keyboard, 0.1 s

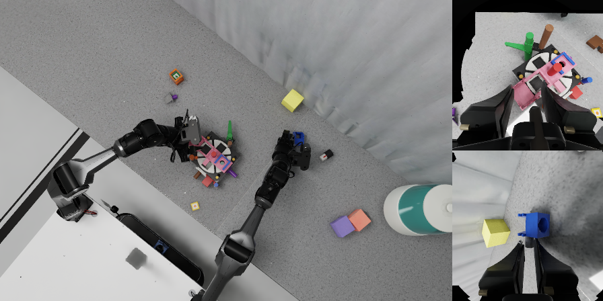R 233 1472 285, 34 67 66, -2 71 -71, 14. L -86 1384 260, 56 82 10, 17 0 -99, 45. Camera 1503, 1 99 16, 100 -1 0

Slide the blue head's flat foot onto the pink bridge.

R> a15 r12 s9 k1 q3 x14 L> x1
